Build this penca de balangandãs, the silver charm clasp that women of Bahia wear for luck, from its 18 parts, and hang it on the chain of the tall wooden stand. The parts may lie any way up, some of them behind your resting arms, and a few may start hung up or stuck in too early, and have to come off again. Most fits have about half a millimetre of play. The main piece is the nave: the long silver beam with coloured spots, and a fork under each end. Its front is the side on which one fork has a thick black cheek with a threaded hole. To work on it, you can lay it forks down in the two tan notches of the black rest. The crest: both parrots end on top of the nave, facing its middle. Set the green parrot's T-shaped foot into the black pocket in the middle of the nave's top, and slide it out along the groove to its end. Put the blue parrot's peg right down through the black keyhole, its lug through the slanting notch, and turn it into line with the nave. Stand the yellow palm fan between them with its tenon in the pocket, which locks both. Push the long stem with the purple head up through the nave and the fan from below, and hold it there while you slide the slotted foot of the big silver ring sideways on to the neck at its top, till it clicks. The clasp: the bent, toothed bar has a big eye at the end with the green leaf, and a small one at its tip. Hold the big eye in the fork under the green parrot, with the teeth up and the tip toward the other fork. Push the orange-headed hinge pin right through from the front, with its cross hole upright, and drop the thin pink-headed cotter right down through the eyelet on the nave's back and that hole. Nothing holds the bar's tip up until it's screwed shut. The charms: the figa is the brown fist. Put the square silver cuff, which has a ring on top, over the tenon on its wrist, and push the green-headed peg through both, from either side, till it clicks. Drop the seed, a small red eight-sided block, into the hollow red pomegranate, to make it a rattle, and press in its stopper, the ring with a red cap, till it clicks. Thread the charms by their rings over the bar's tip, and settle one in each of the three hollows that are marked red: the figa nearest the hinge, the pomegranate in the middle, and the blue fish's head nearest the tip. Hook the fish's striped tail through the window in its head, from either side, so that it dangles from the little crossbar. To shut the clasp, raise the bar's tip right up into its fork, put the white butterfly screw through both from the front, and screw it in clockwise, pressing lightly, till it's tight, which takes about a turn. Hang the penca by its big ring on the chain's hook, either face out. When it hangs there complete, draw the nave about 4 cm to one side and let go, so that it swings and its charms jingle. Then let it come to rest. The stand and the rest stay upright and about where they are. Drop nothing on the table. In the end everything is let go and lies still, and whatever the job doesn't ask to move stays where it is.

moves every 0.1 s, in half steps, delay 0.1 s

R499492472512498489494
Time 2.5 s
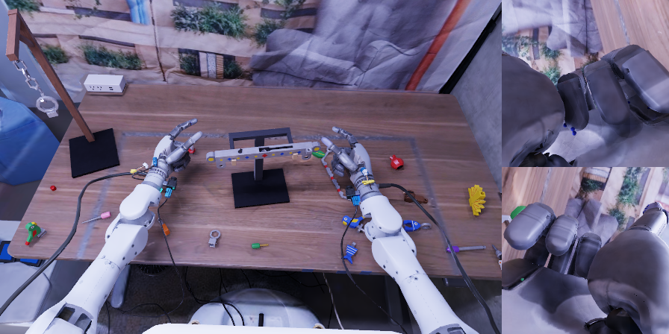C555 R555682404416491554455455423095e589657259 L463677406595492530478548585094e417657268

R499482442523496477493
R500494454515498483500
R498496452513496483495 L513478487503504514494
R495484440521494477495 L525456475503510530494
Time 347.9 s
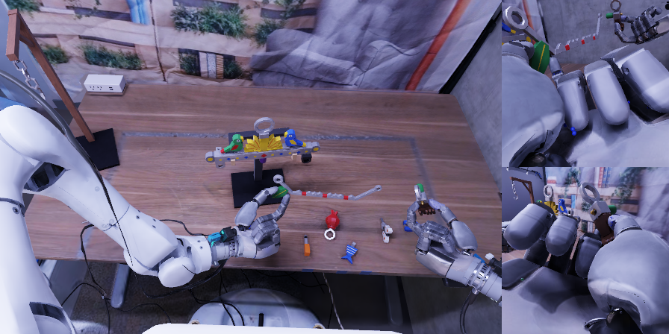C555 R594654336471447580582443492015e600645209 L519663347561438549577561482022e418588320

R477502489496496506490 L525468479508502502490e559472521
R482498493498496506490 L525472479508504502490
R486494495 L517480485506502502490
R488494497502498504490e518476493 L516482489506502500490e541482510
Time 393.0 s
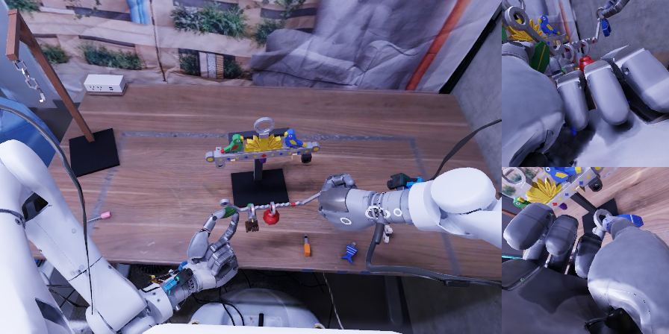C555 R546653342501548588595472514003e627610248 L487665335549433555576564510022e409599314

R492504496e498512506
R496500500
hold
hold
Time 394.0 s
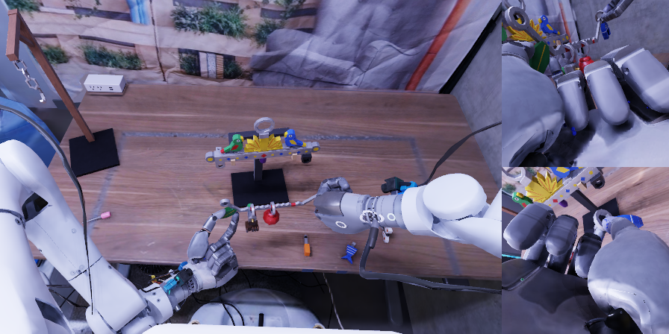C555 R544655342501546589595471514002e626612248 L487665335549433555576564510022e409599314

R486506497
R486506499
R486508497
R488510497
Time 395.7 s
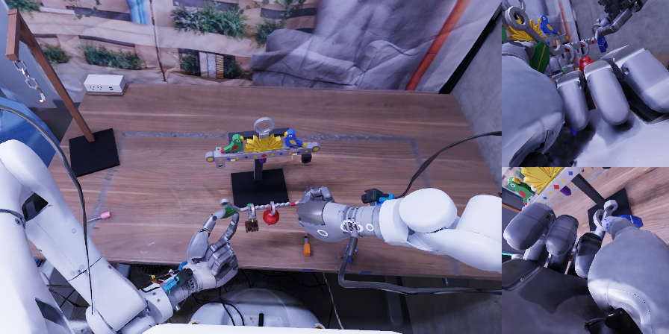C555 R535662341497546589596476515002e624618249 L487665335549433555576564510022e409599314

R484524495495502518500e488538466
R486522497497502518500e487540469
R486516495495500524500
R490510496493500526500
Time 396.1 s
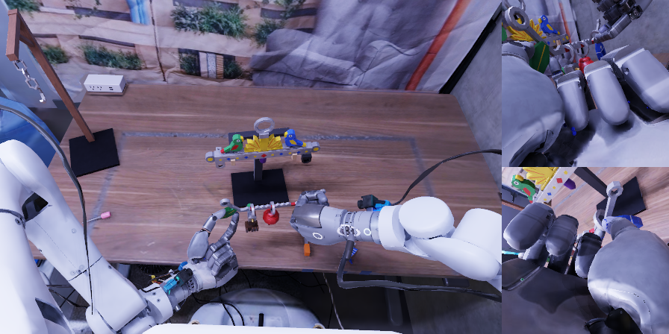C555 R532665340491547588598489516002e623624243 L487665335549433555576564510022e409599314

R490506496493502528500
R490506496495502530500
R488506497495502524500
R488506497495502518500
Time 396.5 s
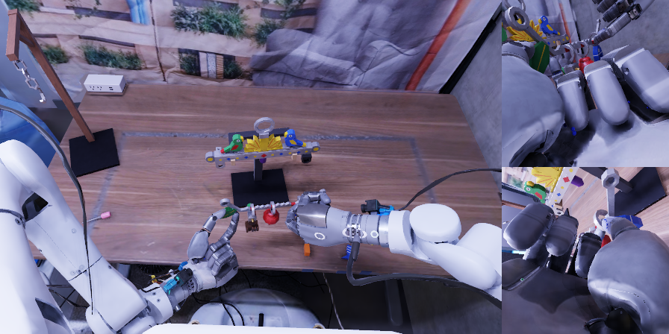C555 R529666340482547586598508516002e620628236 L487665335549433555576564510022e409599314

R486502499497500514500
R486502497497500514500
R490504498498500510500
R494510498
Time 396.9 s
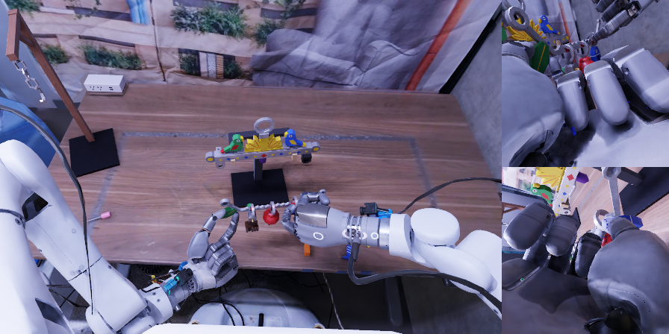C555 R526666339477546586597518516001e619631234 L487665335549433555576564510022e409599314

R496514498
R494516498
R496510498
R500504500
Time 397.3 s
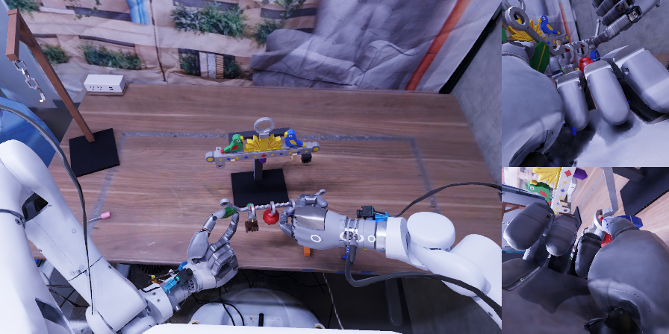C555 R525668339476546585597520516001e618633233 L487665335549433555576564510022e409599314

hold
hold
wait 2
R502502502500500500514
R502500502500500500507
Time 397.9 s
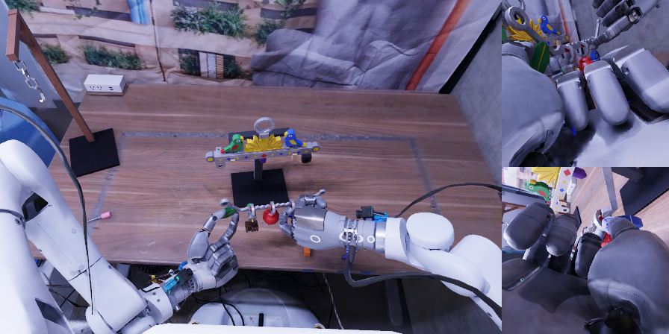C555 R525668339477546585597520516002e618633233 L487665335549433555576564510022e409599314

R500500500
hold
hold
hold
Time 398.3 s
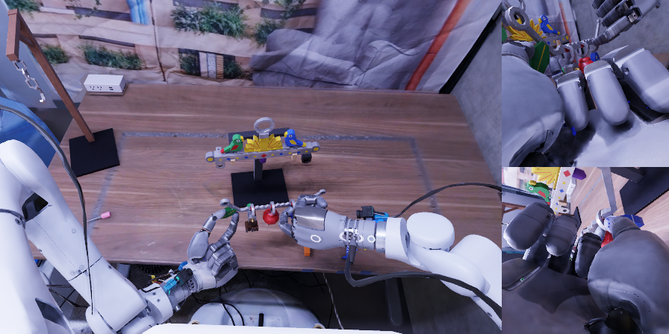C555 R525668339477546585597520516006e618633233 L487665335549433555576564510022e409599314

hold
R502498500500500500510
R502494498500500500510
R502492498500500500513
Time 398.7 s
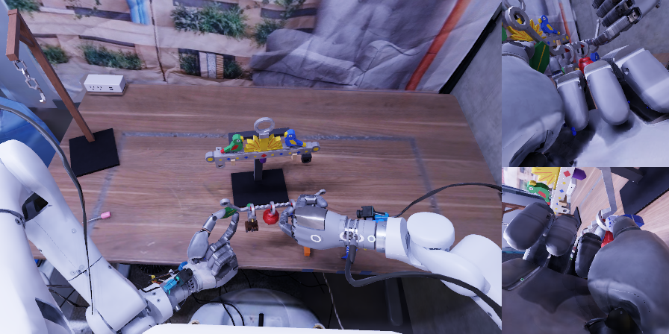C555 R525668339477547585597520516010e618633233 L487665335549433555576564510022e409599314

R502492498500500500509
R505490488500500500505
R507486476
R512478455
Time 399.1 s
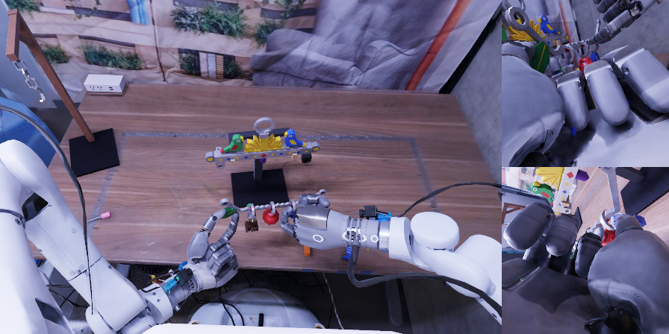C555 R526666338477546585597520516020e618632231 L487665335549433555576564510022e409599314

R515470441
R512480455
R515522479492504494500
R518558491486506491500
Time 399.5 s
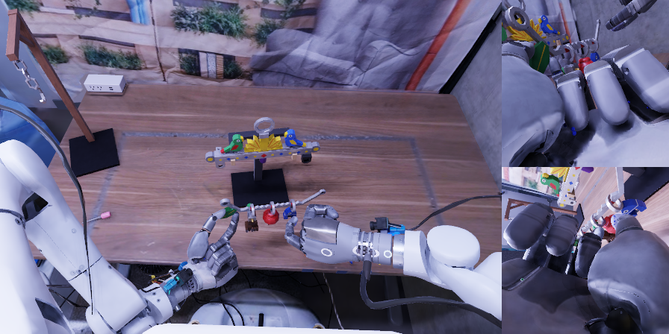C555 R528663329477547585597519515020e618629223 L487665335549433555576564510022e409599314

R516564491486504491500
R516566493484504491507
R518572493483506489507
R516566495486504491500
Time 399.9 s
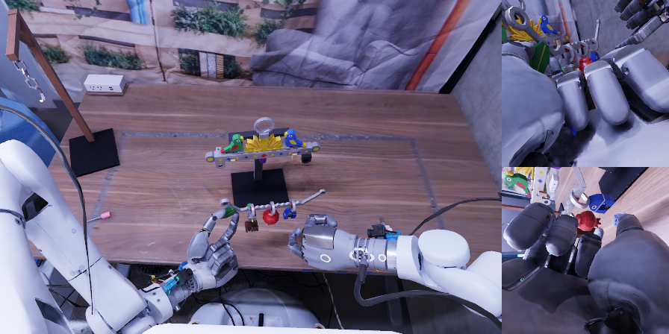C555 R531675328484557580599514510024e619629225 L487665335549433555576564510022e409599314

R514566491484504491500
R518572495484506491500
R514566493486504491500
R516566493484504491507
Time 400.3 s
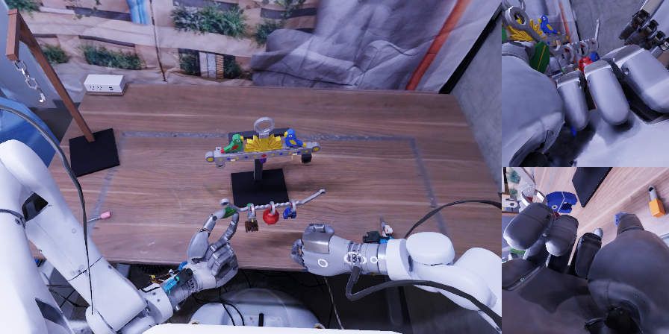C555 R535688327491566574600508505026e619629229 L487665335549433555576564510022e409599314

R516564495484504491507
R514560495488504493500
R508538496492504494500
R504532502494502496500
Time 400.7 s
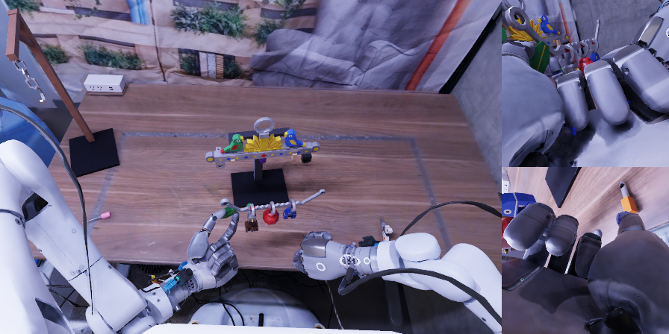C555 R538700326497574568600502502032e619632233 L487665335549433555576564510022e409599314

R502528510496500498500
R504530510496502498500
R502524508
R502520506
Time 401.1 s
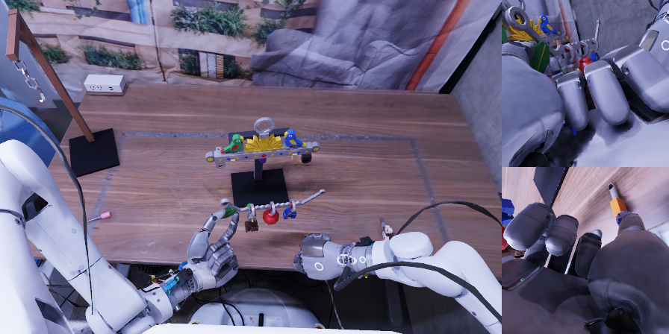C555 R539706327499576565600501501032e618634236 L487665335549433555576564510022e409599314

R500516506498500498500
R500516504
R500514506498500500500
R502516504498502500500
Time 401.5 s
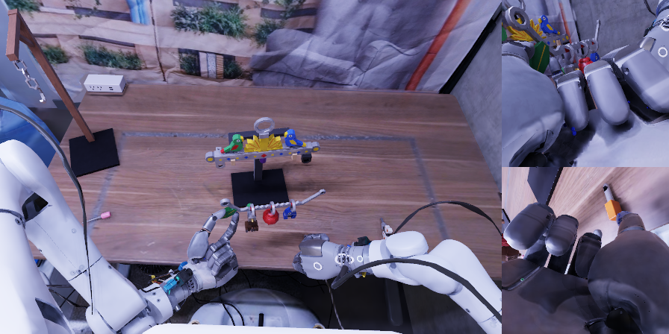C555 R539709328500576564600500501032e617635237 L487665335549433555576564510022e409599314

R502510504
R500504502
hold
hold
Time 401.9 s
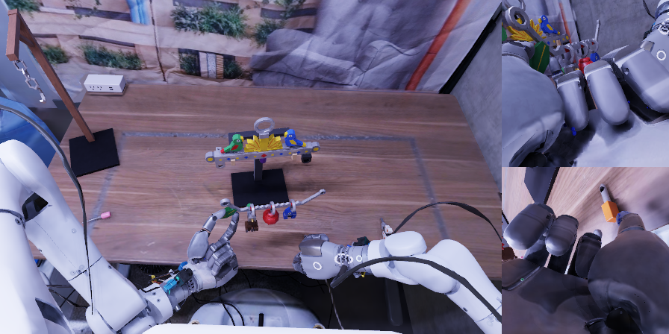C555 R539710328500577564600500500032e616636238 L487665335549433555576564510022e409599314

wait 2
R501514512496502502500
R501522522492504504500
R501522524492504504500
R499514518494502502500
R499514512
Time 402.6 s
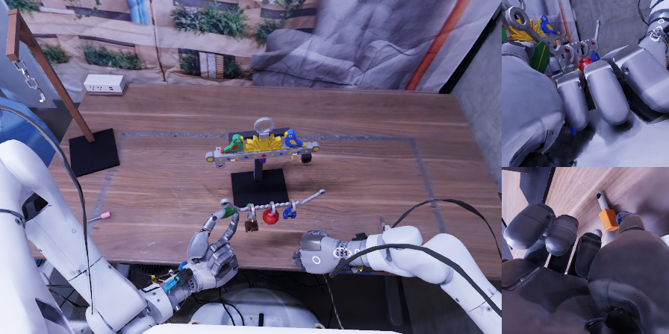C555 R539714331500580561600502498032e614638241 L487665335549433555576564510022e409599314

R498512510
R500512508
R498512508
R498510504500500500488
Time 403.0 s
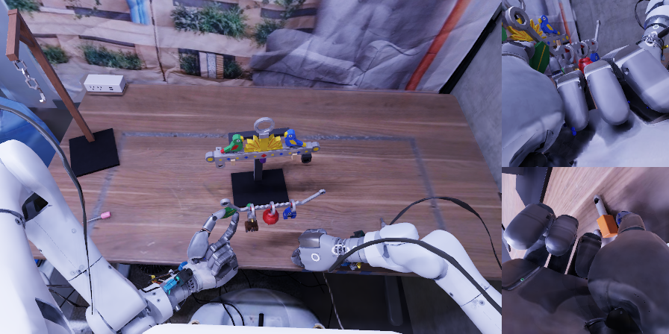C555 R539716333500580560600502497032e613640243 L487665335549433555576564510022e409599314

R496506498500500502488
R498504498500500502489
R500506496498500500495
R500506496498500500493
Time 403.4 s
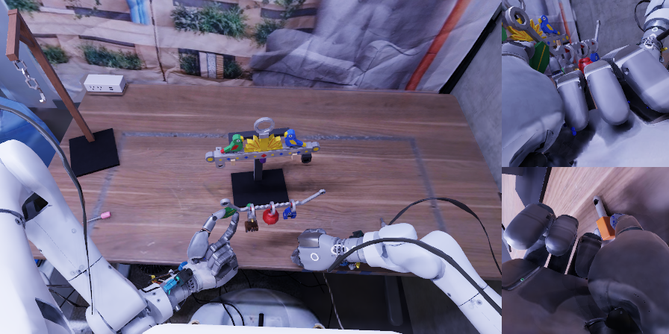C555 R539717334499580560600503497017e613640243 L487665335549433555576564510022e409599314

R498504498
R500502498500500500490
R500502498500500500491
R500502498500500500491
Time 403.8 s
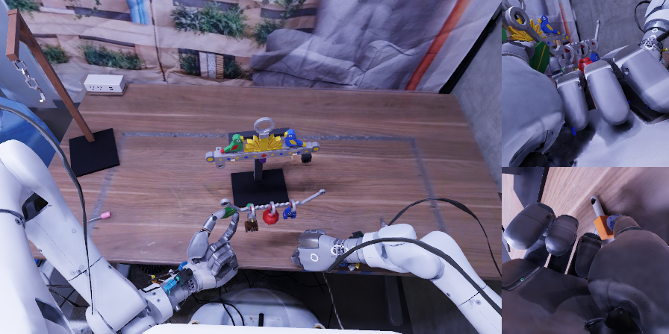C555 R539718334499580560600503497012e613640244 L487665335549433555576564510022e409599314

R500502498500500500491
hold
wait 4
R500490498 L495518524
R500480498 L490536546500502504490
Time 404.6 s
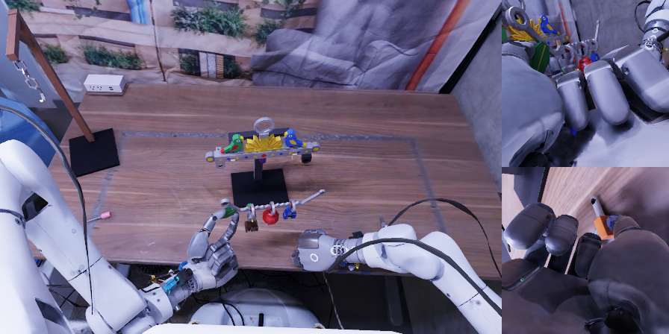C555 R539718333500580560600503497012e613640243 L487666335549433556576564510022e410599315

R500470502 L489540561502502506490
R498450508 L489538563504502504490
R494436508 L489538563504502504490
R493428512 L489540561
